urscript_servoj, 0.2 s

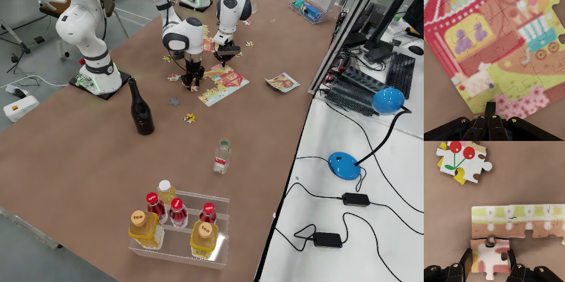R joints 18 16 10 -146 -6 161 -124, 392 -315 16, 0 -1 -100, 39 92 -1, 51. L joints -43 56 -14 -74 17 129 -8, 456 -58 15, 1 1 -100, -79 -61 -1, 0. Camera 851 -1140 873, -20 53 -82, 90 44 6
servoj([0.3076, 0.2801, 0.1672, -2.5532, -0.1121, 2.8181, -2.1609]) # right
rq_move(111) # right
servoj([-0.7566, 0.9771, -0.2409, -1.2987, 0.2891, 2.2429, -0.1383]) # left
rq_move(255) # left

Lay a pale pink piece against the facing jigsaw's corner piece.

servoj([0.3116, 0.2845, 0.1657, -2.5512, -0.1106, 2.8177, -2.1555]) # right
rq_move(225) # right
servoj([-0.7579, 0.9882, -0.2365, -1.3120, 0.2937, 2.2680, -0.1447]) # left
